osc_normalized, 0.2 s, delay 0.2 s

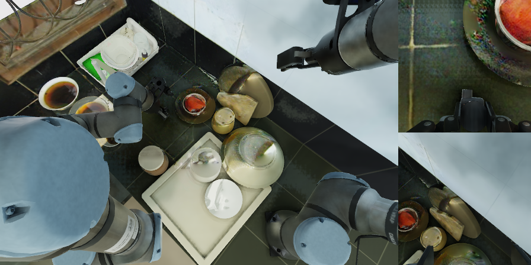R 376 -235 410, 48 -2 -87, -2 -100 1, 88. L 473 147 16, 22 -23 -95, -72 -70 0, 30. Camera 81 1 761, 37 -1 -93, -1 -100 0

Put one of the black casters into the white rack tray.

[0.000, 0.000, 0.000, 0.000, 0.000, 0.000, -1.00, 0.040, 0.012, 0.224, 0.040, -0.025, -0.077, 1.00]
